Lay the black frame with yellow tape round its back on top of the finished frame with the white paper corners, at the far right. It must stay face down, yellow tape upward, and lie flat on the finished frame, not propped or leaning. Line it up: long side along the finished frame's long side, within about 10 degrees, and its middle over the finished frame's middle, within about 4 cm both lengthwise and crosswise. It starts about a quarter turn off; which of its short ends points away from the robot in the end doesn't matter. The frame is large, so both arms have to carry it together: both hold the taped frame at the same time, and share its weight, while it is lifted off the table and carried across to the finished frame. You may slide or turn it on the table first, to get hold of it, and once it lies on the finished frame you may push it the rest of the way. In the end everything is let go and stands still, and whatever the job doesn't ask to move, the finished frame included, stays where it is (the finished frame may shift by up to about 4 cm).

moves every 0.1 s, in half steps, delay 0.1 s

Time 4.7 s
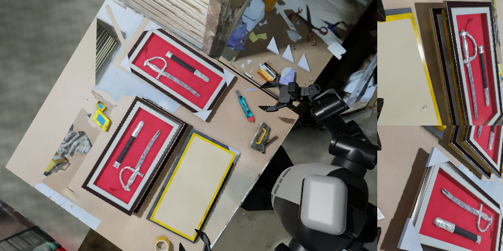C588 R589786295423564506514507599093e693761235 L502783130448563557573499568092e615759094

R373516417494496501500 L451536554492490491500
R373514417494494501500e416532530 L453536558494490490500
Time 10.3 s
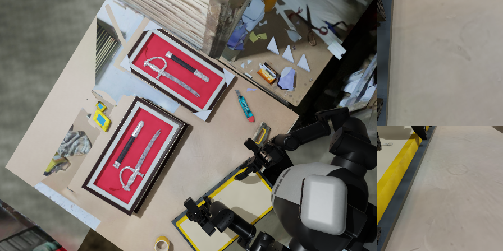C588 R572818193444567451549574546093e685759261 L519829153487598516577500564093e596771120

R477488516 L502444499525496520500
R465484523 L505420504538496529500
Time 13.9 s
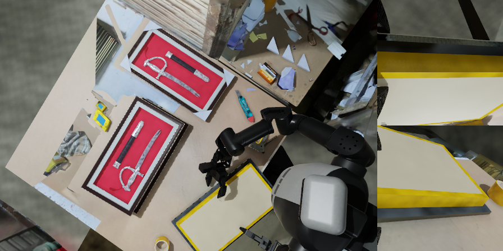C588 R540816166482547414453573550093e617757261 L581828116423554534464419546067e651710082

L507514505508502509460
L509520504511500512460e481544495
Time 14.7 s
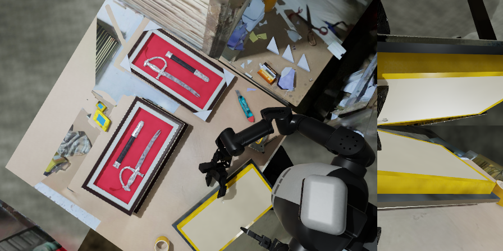C588 R540816166482547414453573550093e617757261 L581831116415535540480409536065e647723083

L506510506
L506510506
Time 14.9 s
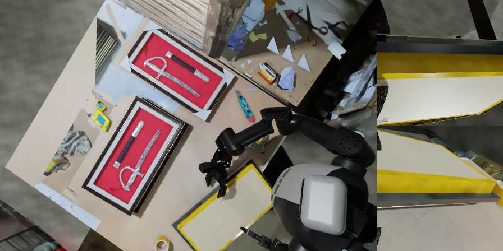C588 R540816166482547414453573550093e617757261 L581831116415534540480409535065e646724082

L506510506
L506510506
L506510506
L506510506
L506510506
L506510506
L506510506
L506510506
L506510506
R504506495499502498500 L506510506
R509512488 L506510506
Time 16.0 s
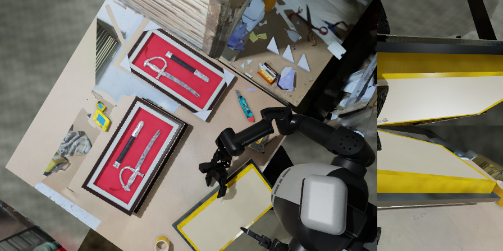C588 R540816166482547414453573550093e617757261 L581831116415534540480409535065e646724082

R516520477496504498492 L506510506
R520522470496504498492 L506510506
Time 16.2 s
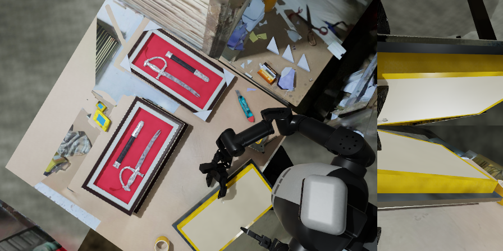C588 R541817164482547413454574549092e618758260 L581831116415534540480409535065e646724082

R522520474498502497489 L506510506e486502487
R516512479499500498492 L506510506e483502487
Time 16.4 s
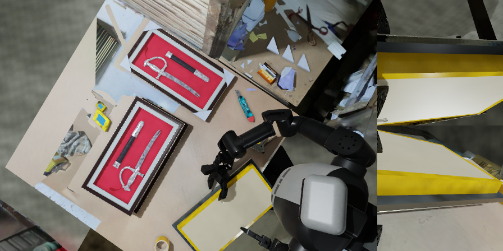C588 R543820161481546413455575549087e620759259 L581831116415534540480409535065e646724082

R508508491500500500460 L506510506
R503508498500500500460 L506510506
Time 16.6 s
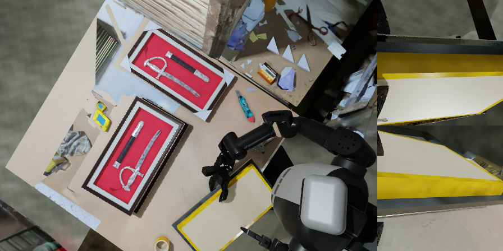C588 R544821160482546413455575549078e620760258 L581831116415534540480409535065e644724080

R500504500500502500460e495494507 L506510506
R501500497500500500460e495494507 L506510506
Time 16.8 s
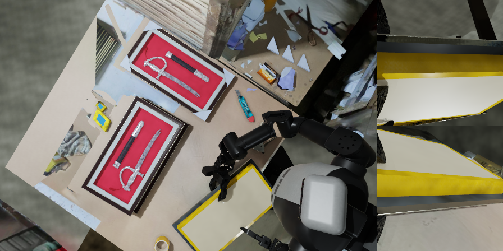C588 R544821160481546413456575549065e620760258 L581831116415534540480409535065e644724080

R501496497499498498460 L502496508497500490490
R498488497495498496460 L499480510492500486490
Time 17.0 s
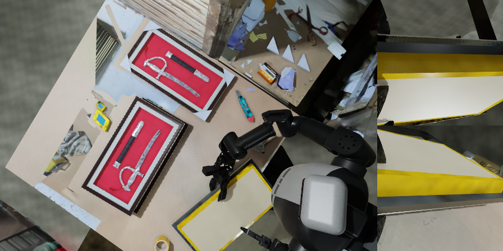C588 R544821160481546413456575549065e620759259 L581831116416537539478410536065e644722080

R493476495492500493490 L495458512492502486490
R487460489488500491490 L490442510492502491490
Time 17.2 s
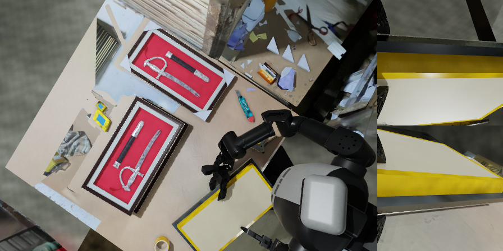C588 R544821161483545412459578548065e619759259 L582829117419544538471413539066e644716077

R484454488485498490490 L484432509492502491490
R483456491484498488490 L486430512491502489490
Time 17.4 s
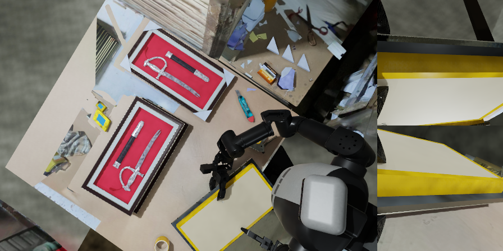C588 R543819162484543411462580546065e617758258 L581825117420547537469415542066e644711076

R487454489488498491490 L488436511493502492490
R489452488490498494490 L488442511497502495490
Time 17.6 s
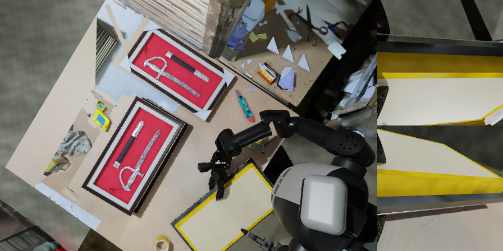C588 R542817162486541410466583543065e615757258 L580819117422552535465418545066e643703073

R490456490492500498490e484486509 L488458511
R491462489e489486513 L490470510
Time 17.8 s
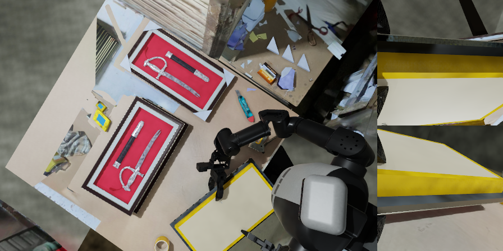C588 R541814162487540409468585541065e613756258 L580814117423555534463419546066e642698072

R498474489 L494482510
R500480488 L496488509
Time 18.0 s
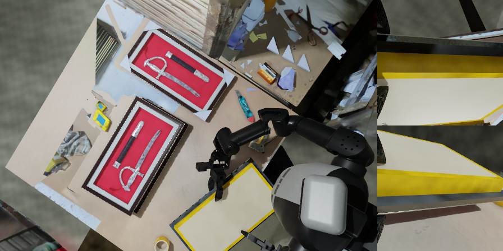C588 R540812162487539409468586541065e613755260 L579812118424555534463419546066e642696072

R500482488 L495492507
R500484488 L493492508
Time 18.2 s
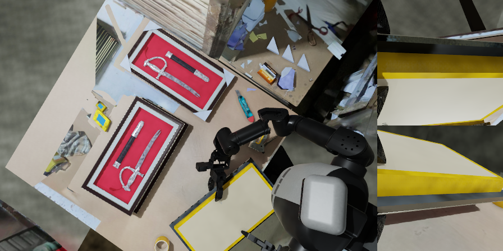C588 R541812162487539409468586541065e613754260 L579812118424555534463419546066e642696072

R500484488 L493492508
R500486488 L496494509
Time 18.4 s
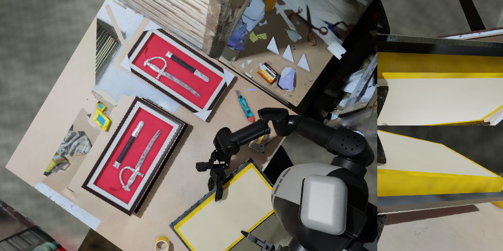C588 R540811162487539409468585541065e613754260 L579812118423555534463419546066e641696072

R500486488 L496494509
R500486488 L496494509
R500486488 L496494509
R501486490 L496494509
R501488490 L498494508
R501488490 L498494508
R501488490 L498496508
R501488490 L498496508
R501488490 L498496508
R501488490 L498496508
R501488490 L498496508
R501488490 L498496508
R501488490 L498496508
R501488490 L498496508
R496486505496504500490 L485494511501506502490
R490482519494510501490 L474492515499510503490
R488476546496518500490 L460486535501518502490
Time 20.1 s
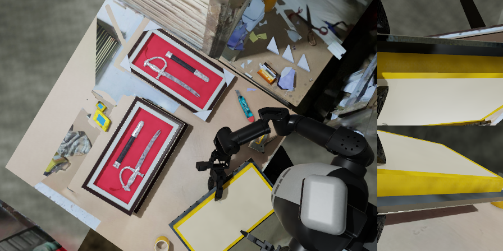C588 R539811164484538409469586541064e615755262 L577811119424554536465419548066e640696071

R490472566496522500490 L453480550501522502490
R488458590496524500490 L444464572501526502490
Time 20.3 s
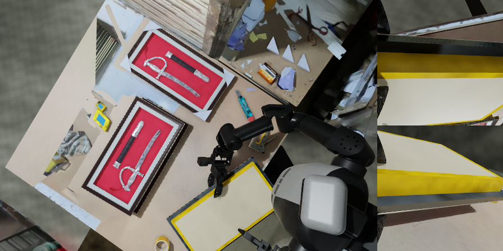C588 R538809172477538411473586544064e620756266 L572810123427554542469419550066e636696068

R490446606496526500490 L441452585503528501490
R491438621497528502490 L437444603503532501490
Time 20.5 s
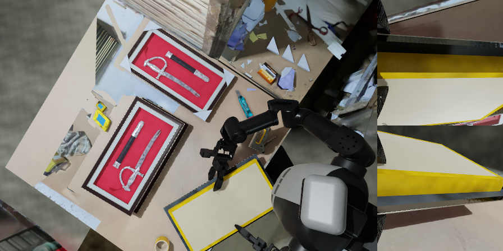C588 R537805183469538413478586546064e627755273 L566806132432554549473419553066e629695065

R493440627497530502490 L437444611501532502490e446502478
R496458629497528502490 L440460616501530502490e451532482
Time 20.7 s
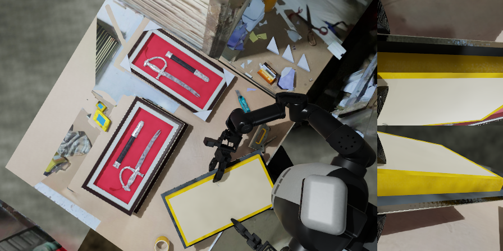C588 R537801193462538416482586547064e633754278 L562802139436555554478419555066e625696063

R497476627498528501490e574492531 L443478616501528502490
R502486626498526501490e570492522 L445488620501528502490
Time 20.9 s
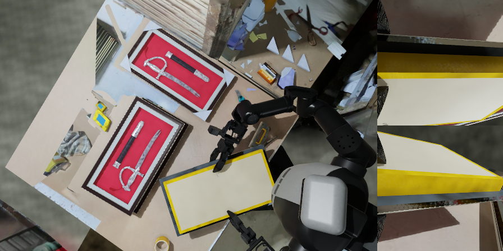C588 R537799207453537420486586548064e641753282 L556799151442555560483420557066e619699061

R502490626498526501490 L448492622501528502490
R506490626498526501490 L452492625503528501490
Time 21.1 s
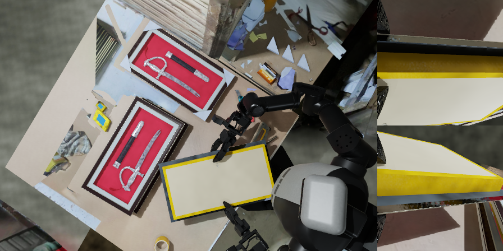C588 R537799220446538425492587549064e648752285 L551799163448555565488420559066e611708060

R508490625499526503490 L455492626503528501490
R511492623499524503490 L458492626502526503490e423606535
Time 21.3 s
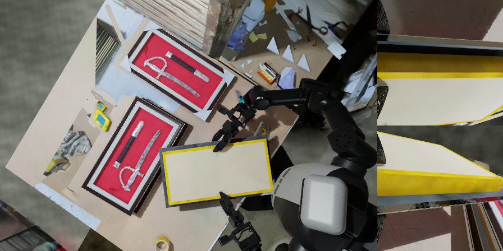C588 R538799236437538432497587550064e656748288 L545799178457556571495420560066e600720062

R511492623498524501490 L460490627502526503490e432610551
R513494622498524501490e541486506 L464492629503524501490
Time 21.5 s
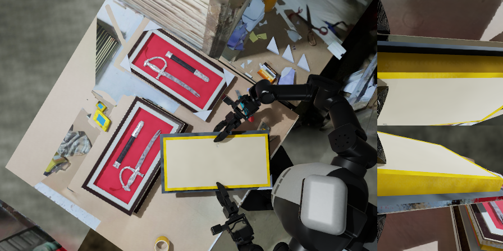C588 R539798246433537436500586550064e660746290 L542799187461556573499420560066e594728065

R513494622499524503490e536490502 L463492632503524501490
R514492624499524503490 L469492634503524501490
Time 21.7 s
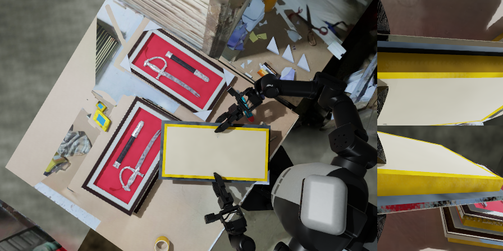C588 R541799262426537444506587550064e665744291 L538799203469556577506420560066e585741074

R516492623498522501490 L470490635503524501490
R517492622498522501490 L471490637503524501490
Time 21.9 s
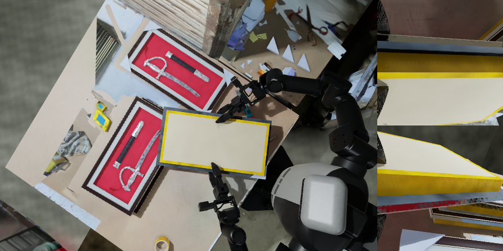C588 R542799274422537450510587549064e667742292 L535799215476556579511420560066e578750084

R515492621499522503490 L474488638504524500490
R516492620499522503490 L476488639503522498490e438552633
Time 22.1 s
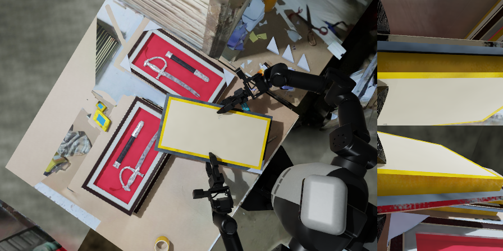C588 R544799286418537456513587548064e669740293 L532799228483556581516420558066e571757096

R517492622498522501490e505496501 L477488640502522499490e440536639
R517492622498522501490e500500500 L478486642503522498490
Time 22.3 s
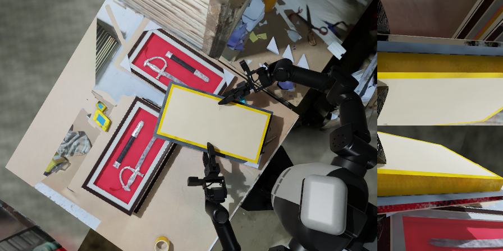C588 R546799298415537462517587546064e670739293 L529799242489556582520421557066e565760109

R515490621499524503490 L478486642503522498490
R514490612499522503490 L482486636503520498490
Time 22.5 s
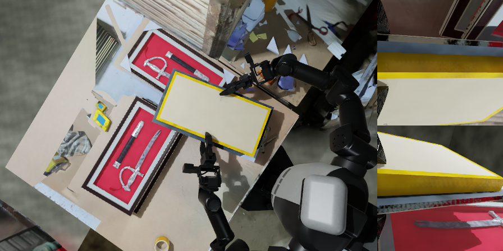C588 R548799307413537467520587545063e669739293 L527799252494556582524421556066e560761119

R513488606501518502490 L485482629504518500490
R511494591501516502490 L488488611503516498490
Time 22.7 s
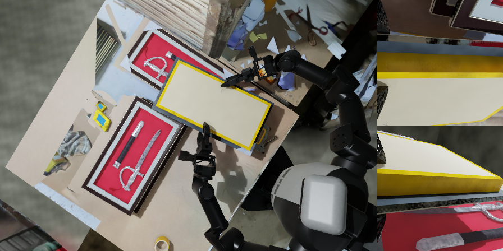C588 R550799318411537474523587543063e668739294 L525800264500556583527420554066e554759133

R508500578501514502490 L492494597502514499490
R507516560498510501490 L494510577501512497490
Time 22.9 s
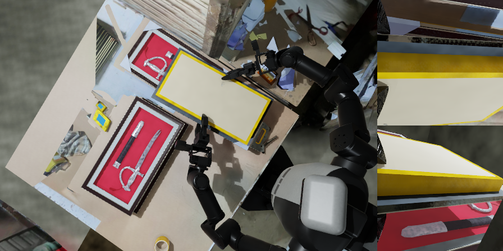C588 R551800328409536480526587542063e666738295 L523800276505556583531420552066e549754146

R503526549499508498490 L496520565500508496490
R500534532499506498490 L498528545500506496490
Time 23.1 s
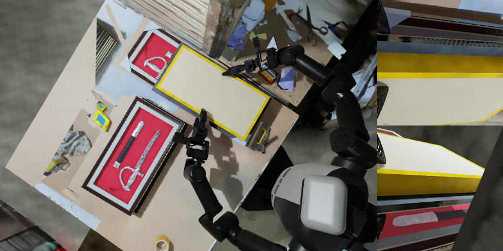C588 R552802332409536482527587541063e663739295 L523802281508556582531420552066e548750152

R499536522499504498490 L500528532
R499532510 L502526520500502496490
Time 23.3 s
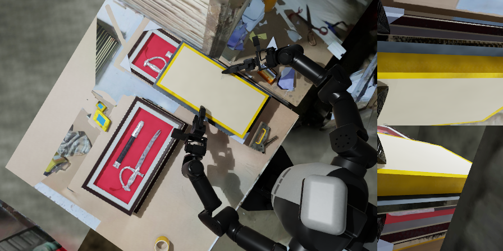C588 R552806335409537483528587540063e660739295 L522806284510557582532420551066e547747158

R499526505499500498490 L505520513
R498516504 L504508511
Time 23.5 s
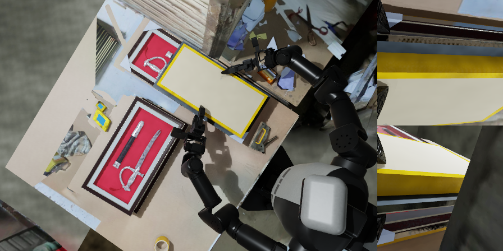C588 R552810335409538483529587539063e656740295 L522811285511557581531420552066e547746162

R498508504 L504502511
R500508500 L505498509
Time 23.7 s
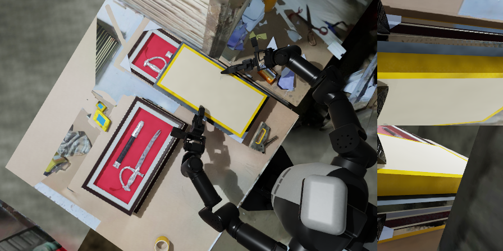C588 R552810336409537483529587539063e655740295 L522811285511557582531420552066e547745163

R501506497 L507496508e495492503
R501506497 L507496508e494492501
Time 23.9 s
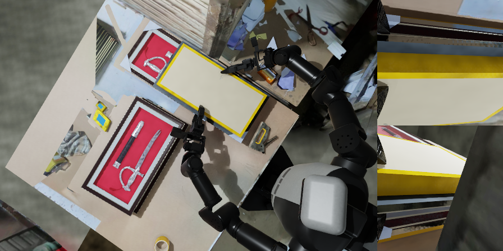C588 R552811336409537484529587539062e654740295 L522812285511557582530420552066e547745163

R501506497 L506496506
R501506497 L506494506
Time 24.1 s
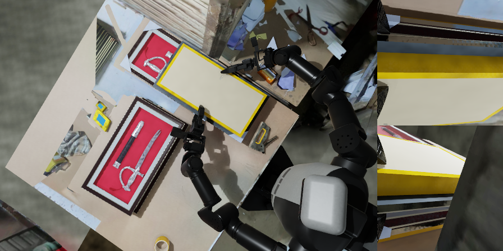C588 R552811336409537484529587539062e654740295 L522812285511557582530420552066e546744163

R502506496 L507494505
R501506495 L507496505
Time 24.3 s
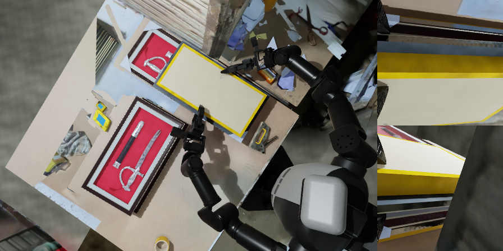C588 R551811336409537484528587539062e654740295 L521812285510557582531420552066e546744163

R501506495 L507496505
R501506495 L506496503
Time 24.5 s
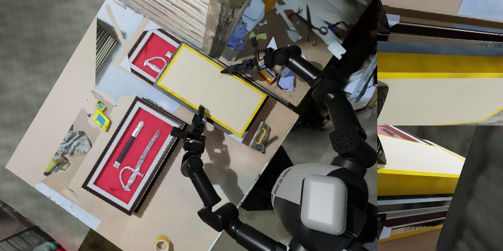C588 R551811336409537484528587539062e654740295 L521811285510557582531420552066e546744163

R501506495 L506496503
R500506496 L505496504
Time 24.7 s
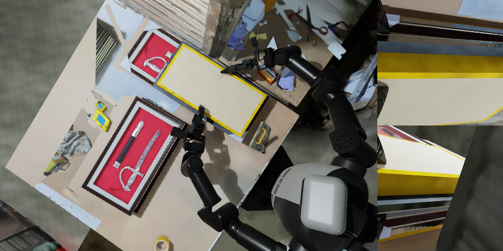C588 R551811336408537484528588539062e654740295 L521811285510557582530420552066e546744163

R500506496 L505498504
R501506495 L506498503
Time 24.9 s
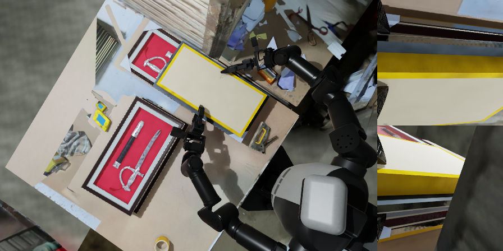C588 R551811336409537484528587539062e654740295 L521811285510557582530420552066e546744163

R501506495 L506496503
R501506495 L505496504
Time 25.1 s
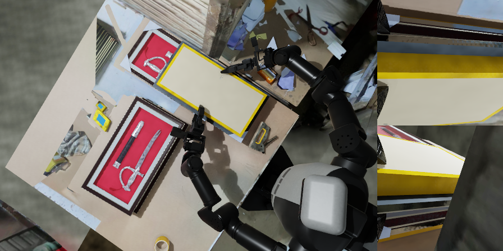C588 R551811337408537484528587539062e654740295 L521811285510557582530420552066e546744163

R501506495 L506498503
R501506495 L506498503
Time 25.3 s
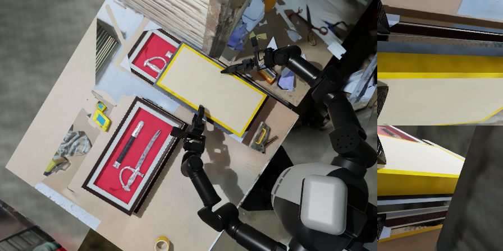C588 R551811337408537484528588539062e654740295 L521811285510557582530420552066e546744163

R499506498499500498514 L504496502501500497514
R498504501498500497511 L502496503501500497507
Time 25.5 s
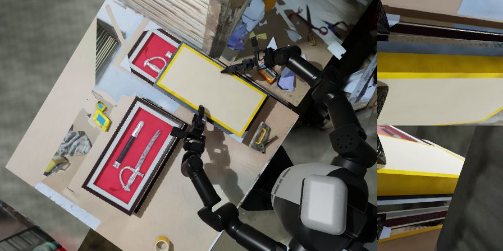C588 R551811337409537484528587539062e654740295 L522811285510557582530420552066e546744163

R499502505499500498522 L498494501502500499518
R503504512501500497517 L485488497503498501513
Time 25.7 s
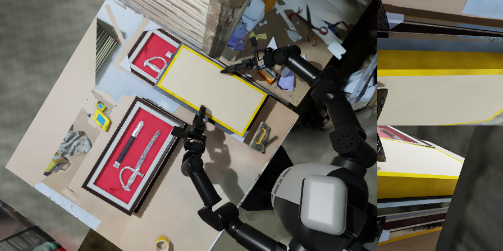C588 R550809336408536483528588538074e653740295 L523812286512557581530420552075e547744163

R511504519501500497518 L481486488502498499516
R520502526501502495512 L479488480500498500511
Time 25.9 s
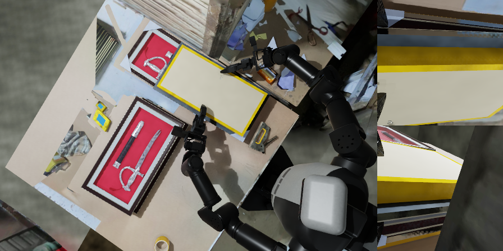C588 R550809336408536482527588539083e652740295 L524811286513557581531420551083e546744163

R528494525500502496507 L478486478501496502507
R533484520 L485484479
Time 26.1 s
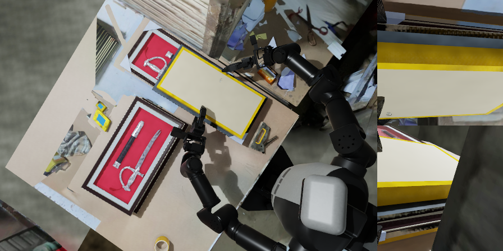C588 R551809338409537482528588538091e651739296 L523810284513557581531420551090e546745161

R547476505506502494500 L494470469e483508443
R561468485509502492500 L499456459e484510428
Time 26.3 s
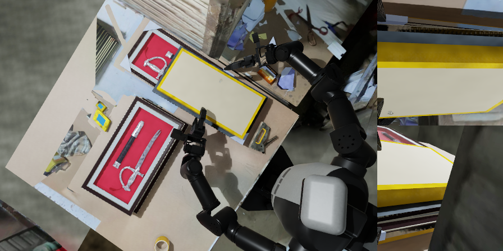C588 R554805339409537483529588539093e658737297 L523806281512556582530419551092e544746155

R581462456515500489500 L515450445
R590462432518498487500 L525452439
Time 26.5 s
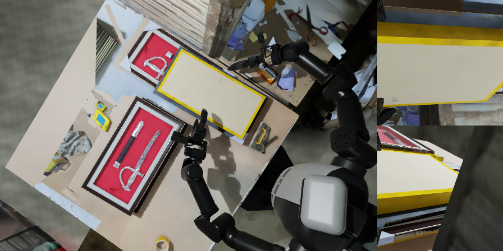C588 R560799336409540487531585543093e673733296 L525800277512556582531419550092e543748147

R588480417522496482500e640428474 L521450432
R564502435518496483500e587456475 L503474454
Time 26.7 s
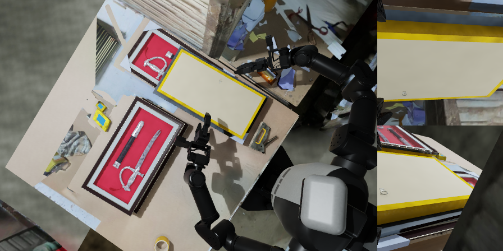C588 R568796329411545489534580550093e686728294 L529793271513556582531419550092e544749140

R561496430520498483500 L500480449
R545494458518500487500 L498490462
